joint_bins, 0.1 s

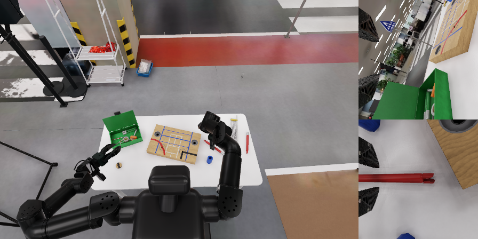R joints -95 -16 139 -54 -77 59 36, 482 -320 25, -18 -19 -97, 75 -66 0, 36. L joints -82 106 -119 -116 -89 16 25, 423 355 226, 80 -55 -25, 43 81 -41, 57. Camera -108 -42 1327, 55 -1 -84, -2 -100 -1

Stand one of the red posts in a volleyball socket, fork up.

130 128 128 129 128 127 127 91 128 128 128 128 128 128 128 155
